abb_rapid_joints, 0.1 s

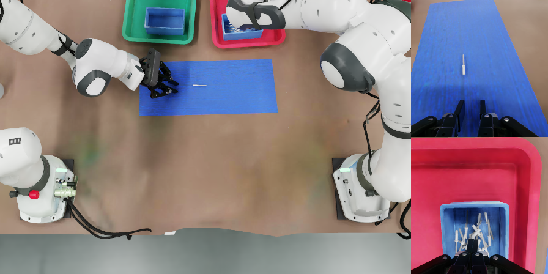R joints 43 39 -10 -100 8 139 115, 549 -147 44, 1 0 -100, -100 -9 -1, 2. L joints 16 51 -42 -144 46 196 40, 314 103 17, -7 -69 -72, -99 11 0, 24. Camera -158 -23 1257, 23 1 -97, 0 -100 -1
T_ROB_R: MoveAbsJ [43.1,39.2,-9.7,-100.0,8.1,139.0,115.0], vmax, fine, tool0;
T_ROB_R: g_MoveTo 2.3;
T_ROB_L: MoveAbsJ [15.9,51.3,-42.1,-143.6,46.0,196.3,40.0], vmax, fine, tool0;
T_ROB_L: g_MoveTo 24.0;

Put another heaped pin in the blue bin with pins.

T_ROB_R: MoveAbsJ [42.6,39.3,-9.3,-99.6,8.3,138.0,114.1], vmax, fine, tool0;
T_ROB_R: g_MoveTo 0.2;
T_ROB_L: MoveAbsJ [15.9,51.3,-42.1,-143.5,45.9,195.8,39.8], vmax, fine, tool0;
T_ROB_L: g_MoveTo 24.3;
